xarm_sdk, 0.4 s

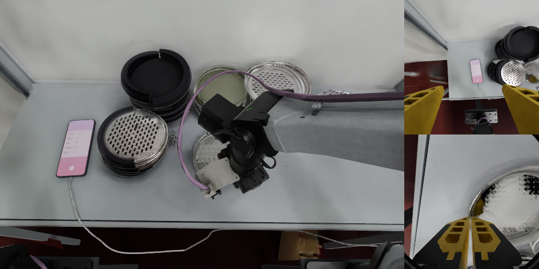R 204 -87 32, -2 0 -100, 89 46 -1, 2. L 272 348 323, 47 -1 -88, -3 -100 -1, 94. Camera 34 -3 541, 49 0 -87, 1 -100 1
right.set_servo_cartesian([204.2, -87.3, 32.0, -179.1, -0.3, 117.4])
right.set_gripper_position(19)
left.set_servo_cartesian([272.4, 348.1, 323.1, -179.6, -28.3, -2.0])
left.set_gripper_position(850)

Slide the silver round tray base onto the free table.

right.set_servo_cartesian([201.3, -84.4, 21.4, -178.3, -0.4, 117.1])
right.set_gripper_position(0)
left.set_servo_cartesian([272.4, 348.0, 323.2, -179.7, -28.3, -2.0])
